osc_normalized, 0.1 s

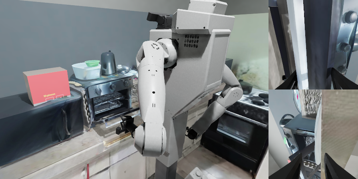R 149 -198 -7, 93 22 30, 29 8 -95, 35. L 233 242 127, 99 1 14, -14 0 99, 52. Camera -585 805 708, 72 -60 -34, -64 -77 0

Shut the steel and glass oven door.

[0.000, 0.000, 0.000, 0.000, 0.000, 0.000, 0.19, 0.085, 0.000, 0.094, -0.007, 0.001, 0.001, 0.52]
